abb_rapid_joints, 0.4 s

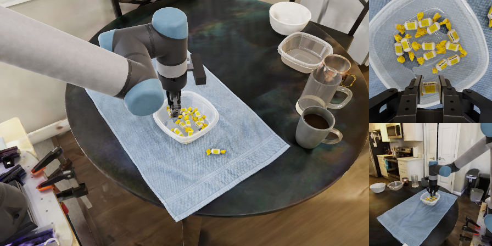R joints -196 -75 116 -131 -90 9, 523 -12 96, 0 0 -100, -43 -90 0, 21. Camera 219 -508 768, 35 51 -79, 82 -57 0
MoveAbsJ [-196.2,-75.0,115.9,-130.5,-89.9,9.4], vmax, fine, tool0;
g_MoveTo 21.4;

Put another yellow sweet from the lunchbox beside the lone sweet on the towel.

MoveAbsJ [-197.3,-75.9,114.3,-128.1,-90.2,8.4], vmax, fine, tool0;
g_MoveTo 0.0;
